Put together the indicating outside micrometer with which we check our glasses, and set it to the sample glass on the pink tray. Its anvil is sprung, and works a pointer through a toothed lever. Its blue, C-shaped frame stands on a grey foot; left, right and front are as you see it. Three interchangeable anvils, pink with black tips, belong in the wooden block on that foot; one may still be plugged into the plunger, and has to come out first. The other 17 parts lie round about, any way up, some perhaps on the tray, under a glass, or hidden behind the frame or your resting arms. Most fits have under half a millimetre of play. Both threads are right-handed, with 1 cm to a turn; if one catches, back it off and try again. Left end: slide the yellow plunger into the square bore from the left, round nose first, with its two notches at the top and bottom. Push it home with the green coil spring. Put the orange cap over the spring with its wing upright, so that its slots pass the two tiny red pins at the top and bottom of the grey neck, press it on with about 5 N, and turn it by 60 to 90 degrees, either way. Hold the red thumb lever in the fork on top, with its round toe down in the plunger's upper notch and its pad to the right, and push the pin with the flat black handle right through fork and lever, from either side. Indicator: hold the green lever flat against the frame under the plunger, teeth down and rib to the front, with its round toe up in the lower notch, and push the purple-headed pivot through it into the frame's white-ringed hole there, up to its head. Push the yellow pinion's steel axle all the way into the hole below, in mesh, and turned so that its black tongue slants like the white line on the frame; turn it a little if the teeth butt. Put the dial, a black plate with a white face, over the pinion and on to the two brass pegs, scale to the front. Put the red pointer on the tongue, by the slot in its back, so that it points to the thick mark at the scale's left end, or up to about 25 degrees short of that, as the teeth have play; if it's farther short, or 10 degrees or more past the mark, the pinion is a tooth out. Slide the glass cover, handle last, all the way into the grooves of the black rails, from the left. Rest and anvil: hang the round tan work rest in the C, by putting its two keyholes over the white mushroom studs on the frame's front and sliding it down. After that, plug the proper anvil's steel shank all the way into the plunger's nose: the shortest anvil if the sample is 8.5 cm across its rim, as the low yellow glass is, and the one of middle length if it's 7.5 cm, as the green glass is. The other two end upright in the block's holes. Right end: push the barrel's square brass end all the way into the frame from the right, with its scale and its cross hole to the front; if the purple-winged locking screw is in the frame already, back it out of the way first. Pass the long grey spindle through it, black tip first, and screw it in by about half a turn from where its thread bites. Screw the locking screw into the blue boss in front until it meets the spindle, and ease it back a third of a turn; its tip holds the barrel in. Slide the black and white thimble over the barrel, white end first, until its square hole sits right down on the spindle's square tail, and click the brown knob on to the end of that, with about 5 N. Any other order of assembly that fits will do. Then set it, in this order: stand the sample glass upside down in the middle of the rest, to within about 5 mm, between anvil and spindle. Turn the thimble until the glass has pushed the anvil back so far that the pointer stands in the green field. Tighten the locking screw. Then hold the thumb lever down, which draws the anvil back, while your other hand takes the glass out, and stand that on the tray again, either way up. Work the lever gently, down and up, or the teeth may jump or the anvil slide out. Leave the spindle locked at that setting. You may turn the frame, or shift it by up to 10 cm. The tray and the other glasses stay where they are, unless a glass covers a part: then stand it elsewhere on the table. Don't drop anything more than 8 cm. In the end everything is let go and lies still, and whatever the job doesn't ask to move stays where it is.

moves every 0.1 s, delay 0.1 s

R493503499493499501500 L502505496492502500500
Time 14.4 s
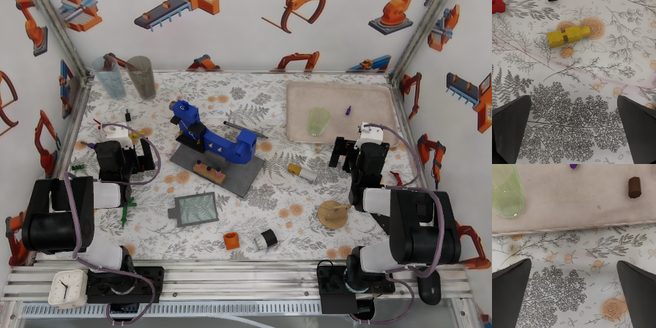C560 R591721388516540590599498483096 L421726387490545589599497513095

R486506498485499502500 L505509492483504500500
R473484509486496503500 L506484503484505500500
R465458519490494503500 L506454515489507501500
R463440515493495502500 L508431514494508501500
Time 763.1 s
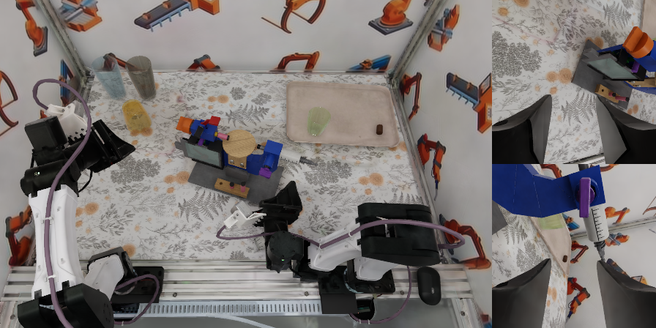C560 R533695345497500600528404501050 L433681364530554578581442509048

R473485515503486476500 L537496519506499468500
R473482522503488476500 L537493519508499468500
R476482518502491484500 L538495517508500468500
R479484511502493492500 L539496516507500469500
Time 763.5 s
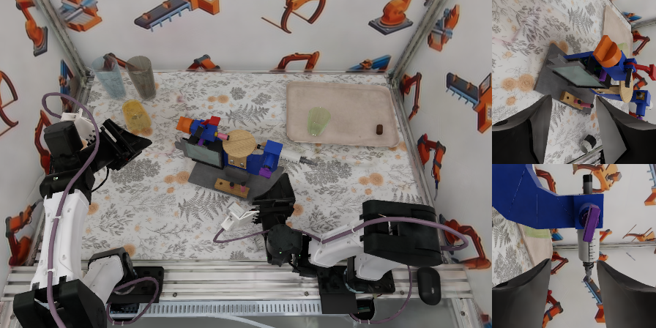C560 R530692350489500599505400501050 L443683368543540581561421507048

R483487503501493497500 L539497515507500469500
R487489502501495500500 L539497515506500468500
R488489502501496501500 L536497516506499468500
R489489502501496503500 L530494517506498470500
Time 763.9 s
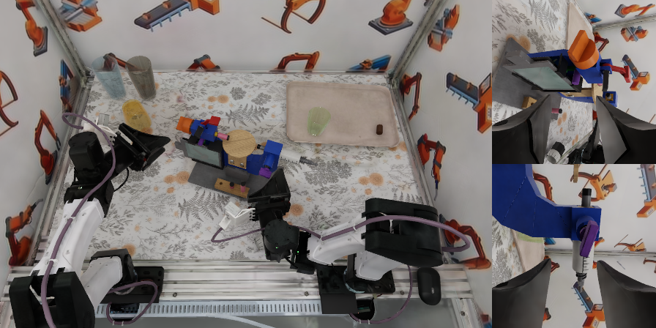C560 R528691352486501599498400501050 L457686372556522580532405503048

R489489501501496503500 L520488515507496476500
R489489501501496503500 L513487512507495481500
R491490501501497503500 L511491508506496485500
R494494501 L511500506503497487500
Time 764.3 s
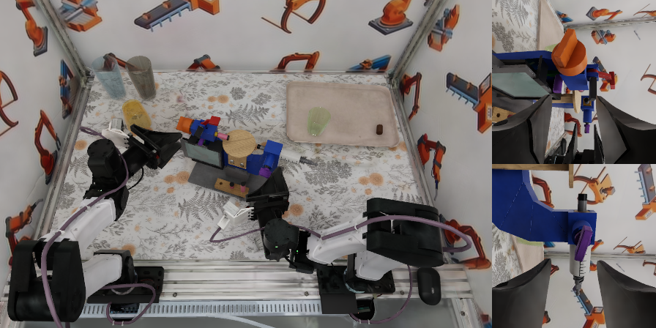C560 R526690352484501599500400501050 L462685375558509581515401500048

R497497500 L509505504500497489500
L507505503500497491500
L507505502500497492500
L507508501499498492500
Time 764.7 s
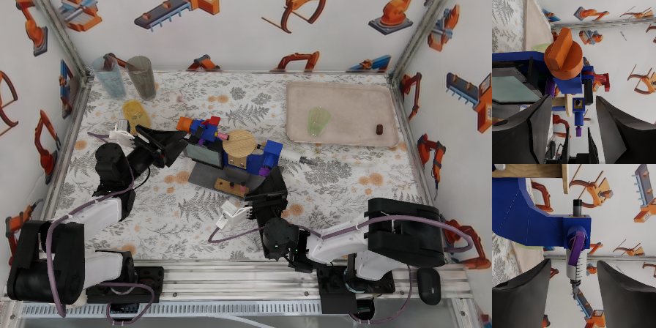C560 R525689352482500598500400500050 L466685376559502581506400498048

L507510501498498493500
L505509500498497494500
L503506499499497495500
L501506499499497496500
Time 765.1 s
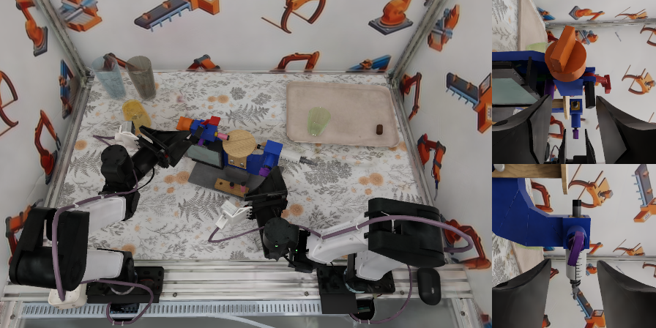C560 R525689352482500598500400500050 L468686377559500581502400499048

L500508499498497497500
L500509499498498498500
L501510498497498498500
L500509499497498499500
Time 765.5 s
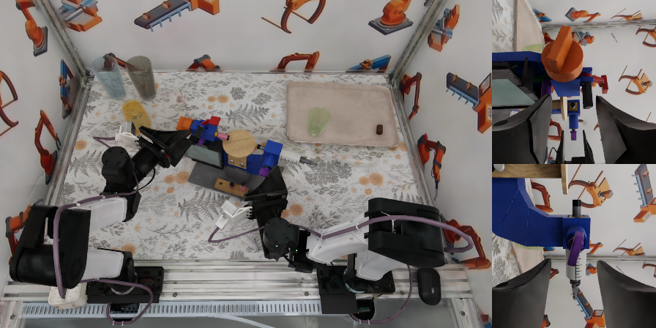C560 R525689352482500598500400500050 L468686377558498581500400498048

L500504499
hold
hold
hold
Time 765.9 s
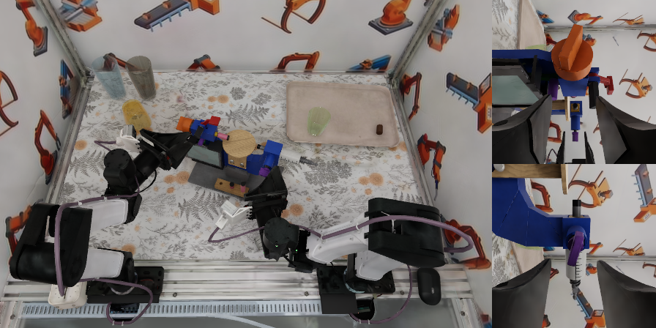C560 R525689352482500598500400500050 L468687377557500582499400500048

hold
R498499503501499501500 L502499503502500500500
R495498506 L502497508503499500500
R494498511501498501500 L507498514502499500500
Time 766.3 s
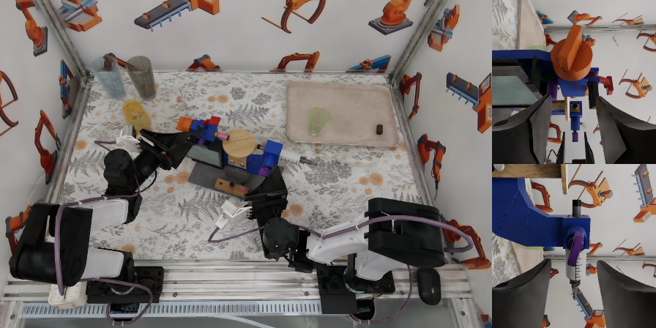C560 R525688352483500598500400500050 L468688377557499582499400500048

R493499513 L510497517
R493502511 L510493517502500500500
R493504511 L507488517504499499500
R493505512 L504486518504498499500
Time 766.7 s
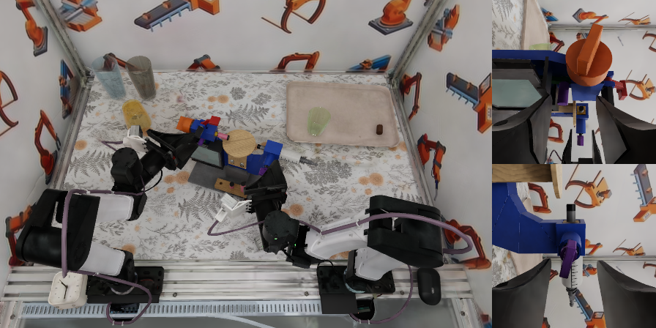C560 R524687356483499599502400499050 L472691378558502581499400503048

R494504512 L501485519505497499500
R494504511500499500500 L498484519505496499500
R494504509 L497485519505495500500
R495505510 L496485519505495500500
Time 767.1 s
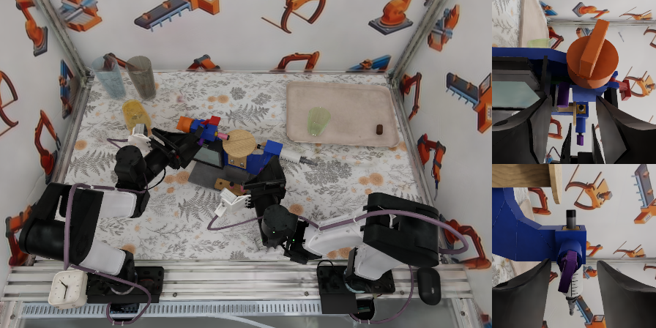C560 R524687359483499599502400499050 L474691379561502579499400504048

R496505510500500499500 L496486519505495500500
R496505508 L495486519504495500500
R495505505 L494486519505494500500
R496505502 L493486519504494500500
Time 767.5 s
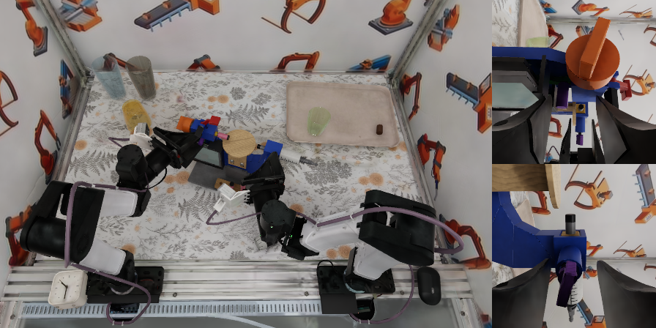C560 R524687361484499599502400499050 L475691379562502579498400503048

R496505502 L493486519504494500500
R497505502 L493486519505494500500
R497505502 L494487517504494500500
R498504502 L492488514504494500500
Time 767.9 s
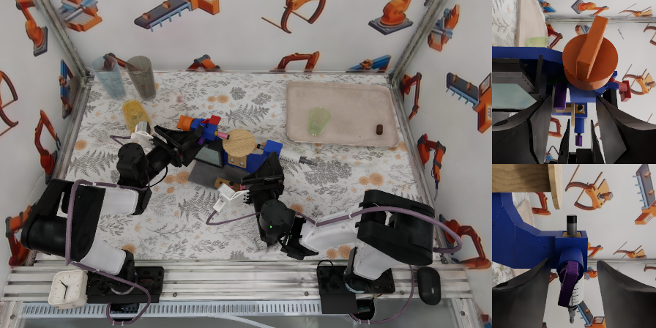C560 R523688362484499599501400500050 L476691380562501578498400503048

R498502501 L492489512504494500500
L492489512504494500500
L492489512504494500500
L492489512504494500500
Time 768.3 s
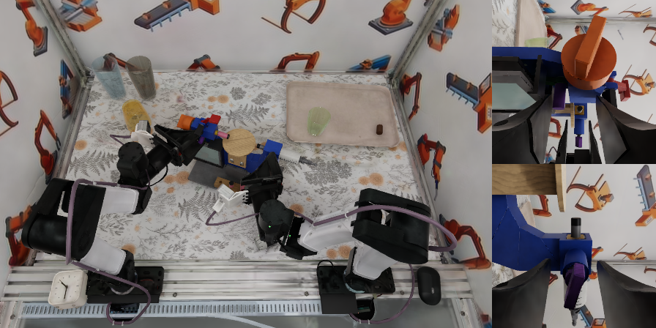C560 R523688362483499599501400500050 L476691380562501578498400503048

L492489512504494500500
L492489512504494500500
L492489512504494500500
L492489512504494500500
L492489512504494500500
L492489512504494500500
R501500500500500500460 L492489512504494500460
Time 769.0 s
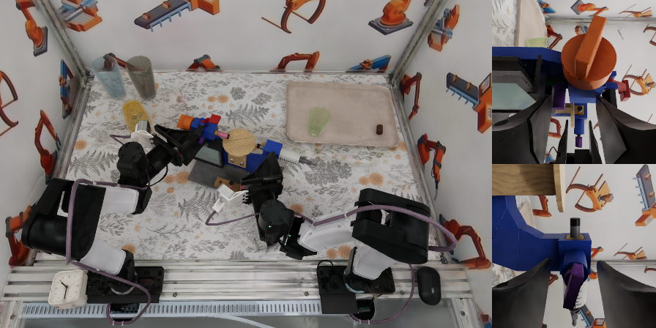C560 R523688362483499599501400499050 L476691380562501578498400503048

R500500500500500500460 L492489512504494500460
R500500500500500500466 L492488512504494500467
R501500500500500500477 L493477510508495499488
R501500500500500500477 L493477510508495499489
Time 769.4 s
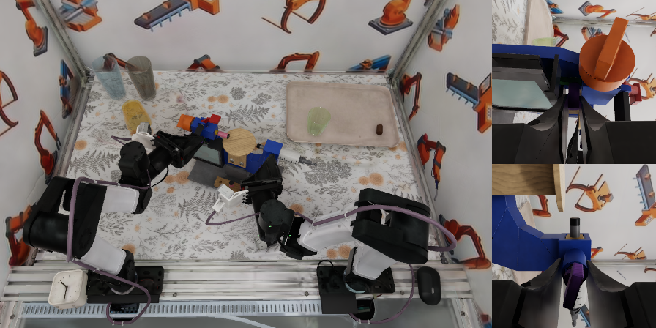C560 R523688362483499599501400499024 L476694381562506579500400507011

R501500500500500500477 L493477510508495498489
R498501501499498499490 L492478512507494499490
R495501503499497498490 L491478513506494499490
R492500508499495499490 L488476516507493499490
R490498511499494499490 L485473518508492498490
R487498516499493499490 L481473521509491498490
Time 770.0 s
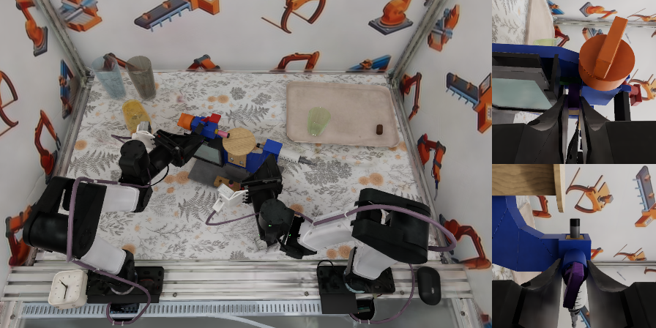C560 R522688363482499598501400499024 L476694382561507579501400508011

R484498520499492499490 L478474522509490498490
R481498523500491500490 L475474524509490497490
R480498525500491500490 L473474525509489497490
R479498525500491500490 L473474525509489497490
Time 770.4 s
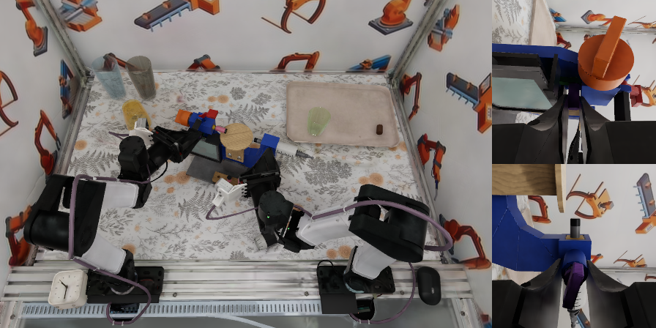C560 R521688368479500598500400500024 L473694386558508581502400508011

R480499524500490501490 L473474524509490497490
R483499517499492501490 L476474519509491497490
R484499515499492501490 L477474518509492497490
R486499514499494501490 L478474516509492497490
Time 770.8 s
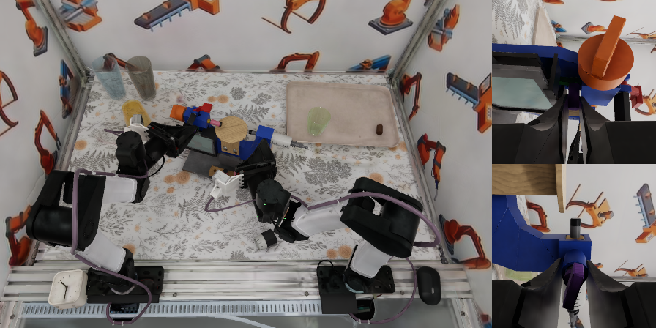C560 R518688374475500597499400500024 L470694390555508583502400508011

R486499515500494501490 L478474517509492497490
R487499515500494501490 L478474516510492497490
R489500514500495501490 L479475516510492496490
R490500513500495501490 L480476515509492496490
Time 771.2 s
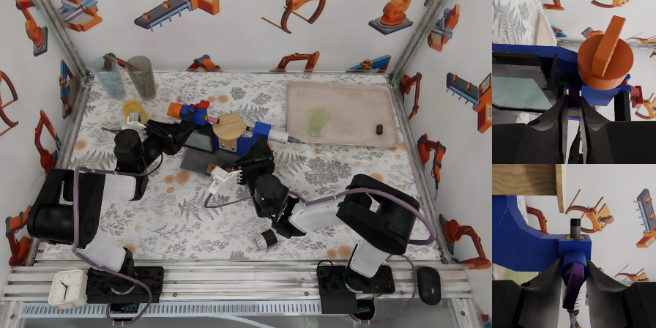C560 R516688377473500596499400500024 L468694392553508585503400508011

R490501514499496501490 L479477515509492496490
R491502513499496501490 L479478514509492497490
R492502510499496501490 L481477512509493497490
R493502507499496501490 L482477510509493497490
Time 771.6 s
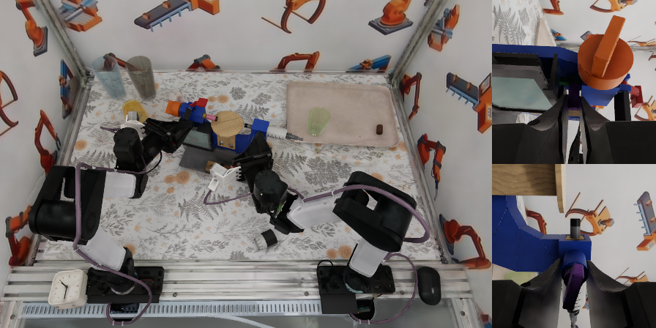C560 R515688379472500596500400500024 L467694394551508585502400507011

R494502506499497501490 L483477509509494497490
R494502505499497501490 L483478509509494497490
R494502506499497501490 L483477509509494497490
R494502505499497501490 L484477509509494497490
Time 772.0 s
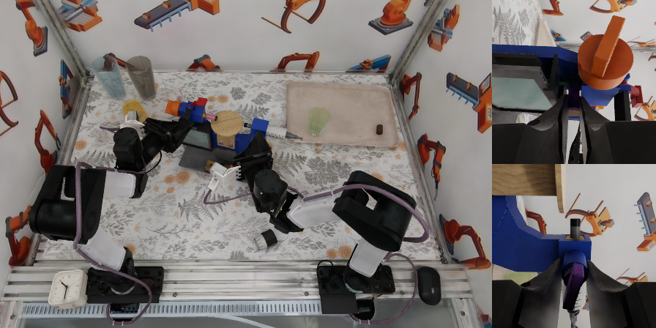C560 R515688380472500596500400500024 L467694394551507586502400507011

R494502505499497501490 L484478509508494497490
R494502504 L485477508508494497490
R495502503 L486478507508494497490
R496502502 L487478507508494497490
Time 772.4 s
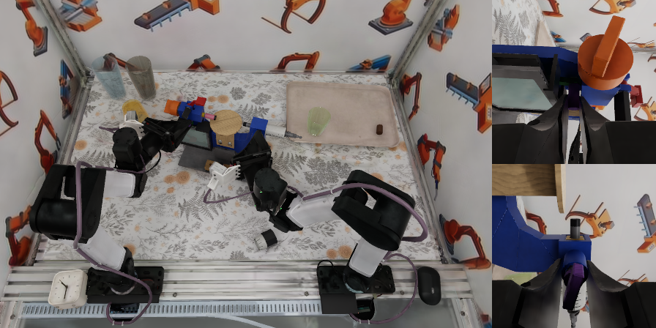C560 R514688381471500596500400500024 L466694394551507586502400507011

R496502502 L487478507508494497490
R497502502 L488478507508495497490
R497502502 L488478507508495497490
R497502501 L488478506508495497490
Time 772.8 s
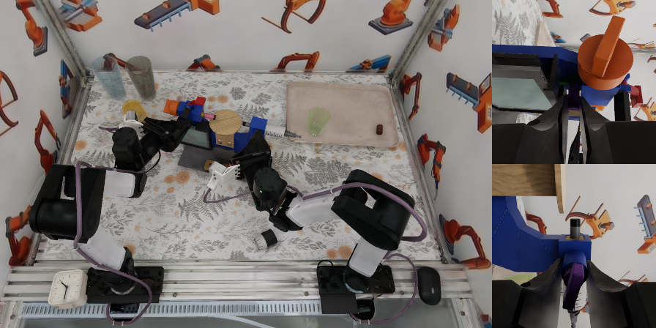C560 R514688381471500596500400500024 L465694395550507586502400507011

R498502501 L488478506508495497490
R498502500 L489478506508495497490
R499502500 L490478505508495497490
R499502500 L491478505508496497490
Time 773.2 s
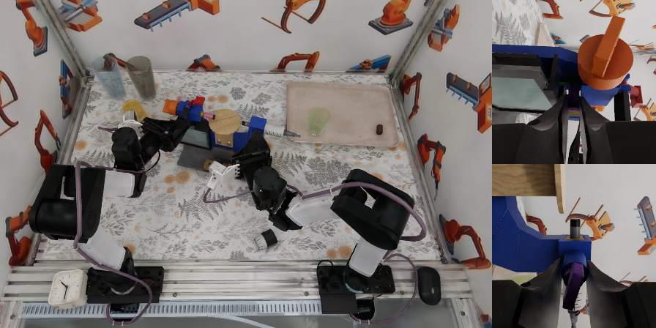C560 R514688381470499595501400500024 L465694395550507586502400507011

R499502499 L490478505508496497490
R499502499 L490478505508496497490
L491478505508496497490
L491478505508496498490
L490478505508496498490
L491478505508496497490
L491478505508496497490
R500500500 L500500500500500500490
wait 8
R500500500500500500521 L500499500500500500540
R500500500500500500521 L500499500500500500540
R500500500500500500519 L501500499500500500533
R505498500502502498500 L503513497496500502500
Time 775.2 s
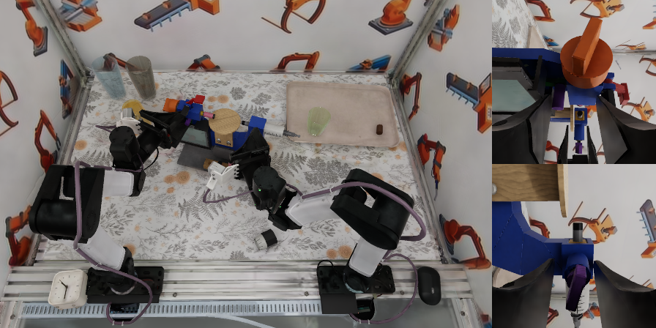C560 R512689381467501595502400502043 L464690396549503587499400503049

R506495500502503498500 L503513497496501502500
R506495500503503499500 L503513497496501503500
R506495499503503499500 L503513497496501503500
R505495499502503499500 L503513497496501502500
R505496499502502500500 L503512497496501502500
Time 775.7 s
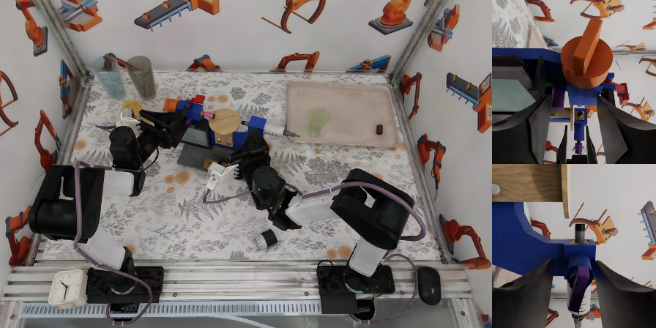C560 R512690381467501594501400502044 L464690396549503587499400504050

R504496499 L503512497496501502500
R503497499 L503512497496501502500
R503498499 L502512497496501502500
R502500499 L502512497496501502500
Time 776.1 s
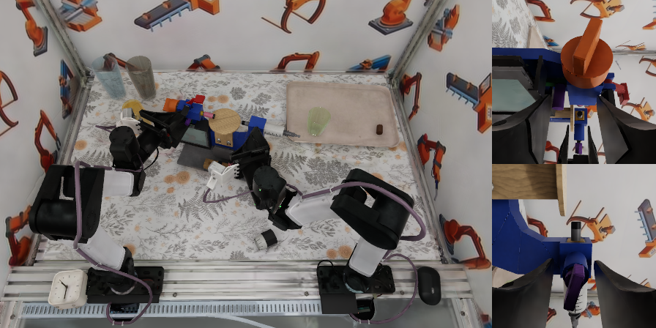C560 R513688382469500595501400500044 L464690396549503587499400504050

L503512497496501502500
R501502499 L503512497496501502500
R501502499 L503512497496501502500
R500502499 L502512497496501502500
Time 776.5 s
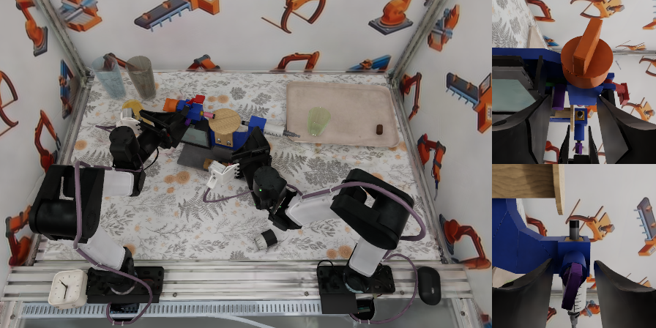C560 R513688381469499595501400500044 L464690396549503587499400504050

L502512497496501502500
L502512497496501502500
L502512497496501502500
R502500497500501500500 L502512494496501502500
R504499495 L501511490497502502500
R507499488500502500500 L498512483496502502500
R510496482501502501500 L495512475496502502500
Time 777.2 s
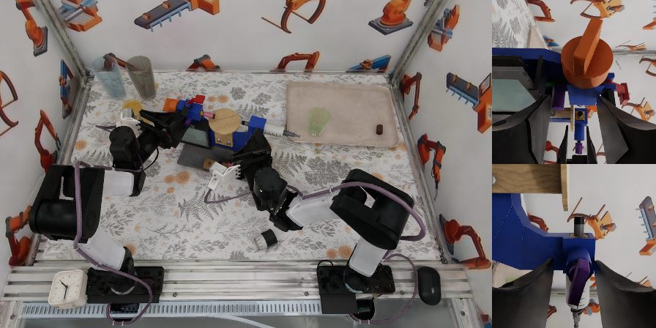C560 R515690381470501595500400501044 L464690396549503587499400504050

R510493471 L491514465495503504500
R508491465502499502500 L492517457494506505500
R505490473502499503500 L496525453489511512500
R502491484 L501535451483516518500
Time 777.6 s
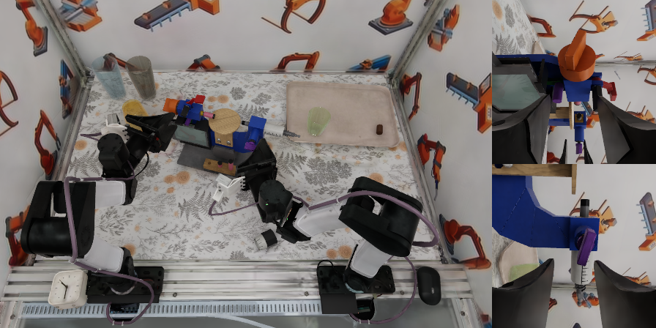C560 R518691371469501595499400501044 L453688391538502592504400501051

R501492494 L504539451479519522500
R500494496 L508544449477522522500
R499494497 L507536451478523522500
R498495496 L505526452481523522500
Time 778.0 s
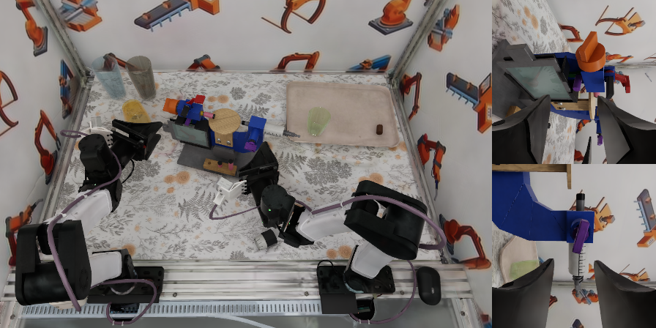C560 R518690371471500596500400500044 L445691385535519592526404510051

R498495496 L504517453483523522500
R498495497 L504513453485522521500
R499496499 L505514453485522520500
R500497500 L504514453484521519500
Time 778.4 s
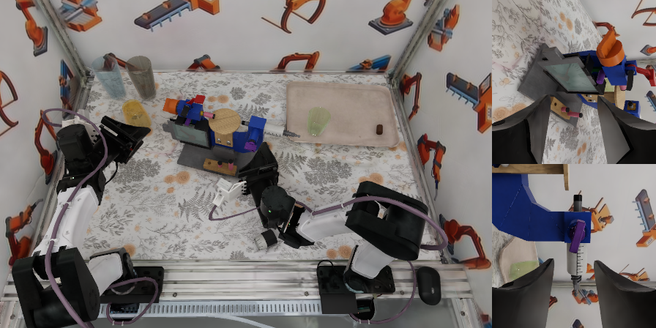C560 R518689370470500595501400500044 L436689379529536589552416516051

L504512454485520518500
L502509456486519518500
L501508457486518519500
L501506459487517519500
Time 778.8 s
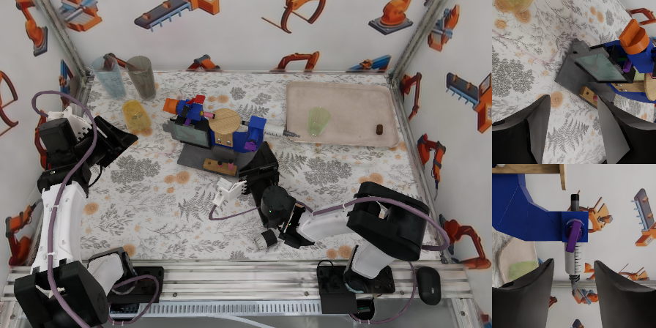C560 R518688370470499595501400499044 L427687372520551583576438520051

L500505461487517518500
L499505461487516518500
L499505463487515518500
L500505464488515517500
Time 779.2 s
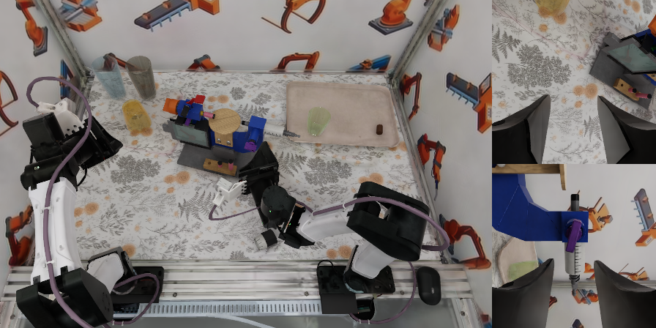C560 R518688370470499595501400499044 L419684367509560579589459521051

L500505466488515516500
L502505468489514514500
L507506473490514510500
L511506476492513506500
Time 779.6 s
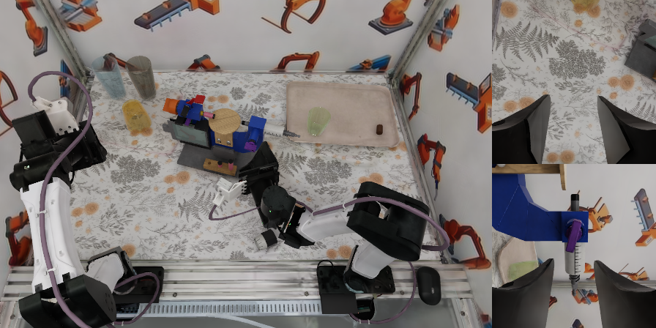C560 R518688370470499595501400499044 L412682361496566575597484520051

L514505480493512503500
L516504483494512501500
L518503485495512499500
L519504486495512498500
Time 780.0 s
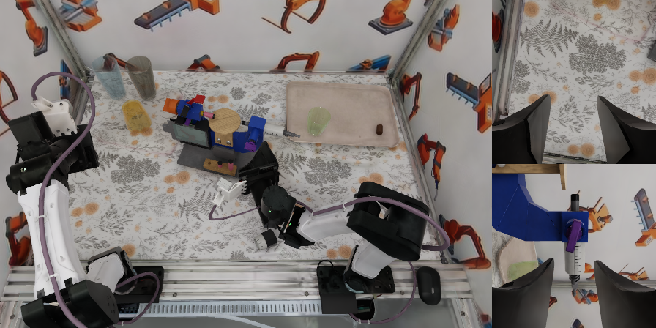C560 R518688370470499595501400499044 L408681358488568572598497519051

L519504486496511498500
L520504487496511498500
L522505489496511496500
L524507491496511493500
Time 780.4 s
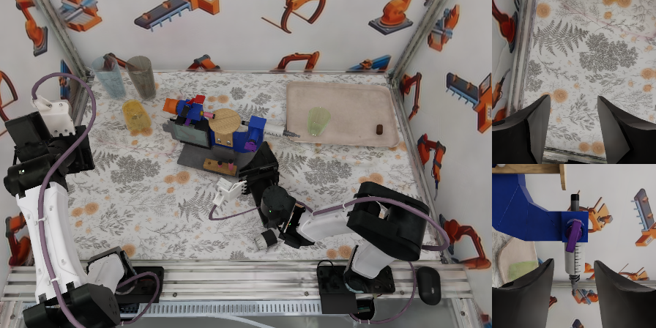C560 R518688370470499595501400499044 L405679357483568572598505518051

L525509492496511492500
L526510492496511491500
L527510492496511490500
L528510493496510490500
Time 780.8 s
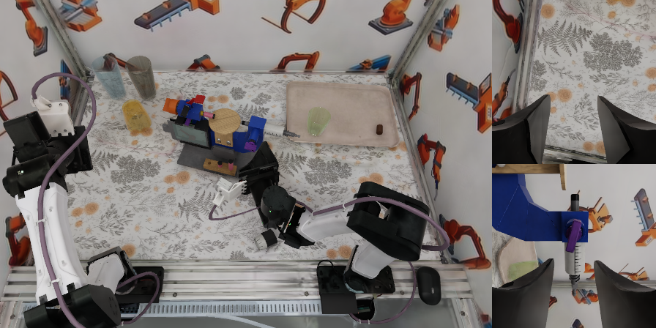C560 R518688370470499595501400499044 L404679356482568571598507518051

L527508494497510490500
L524506496499509491500
L520504499500508492500
L516503501501507494500
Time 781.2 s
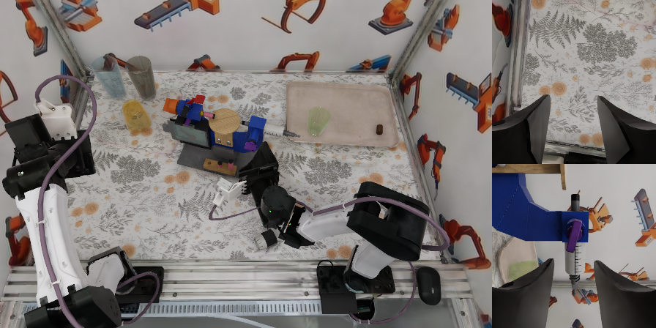C560 R518688370470499595501400499044 L407680354487571570599503515051

L512503502500505496500
L508503502500503497500
L504502501
L500502501
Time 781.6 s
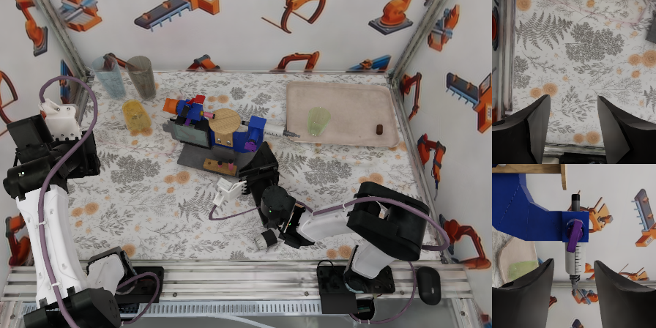C560 R518688370470499595501400500044 L411680354494570571600499510051

L499502500
L498502500
L498503500
L498503500
L498502500
L498502500
L499502500
L499502500
L499502500
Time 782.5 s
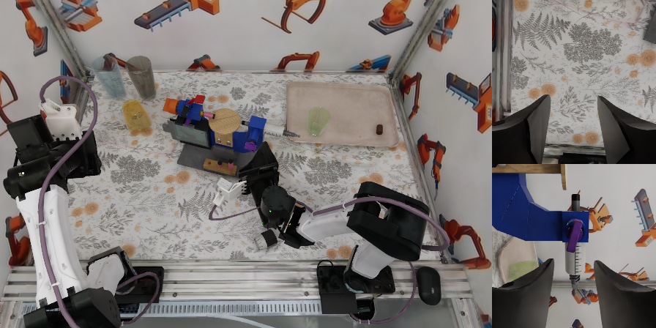C560 R518688370470499595501400500044 L411681354495571571600498509051

hold
hold
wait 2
R501501495495502493522
R502502489491504486522
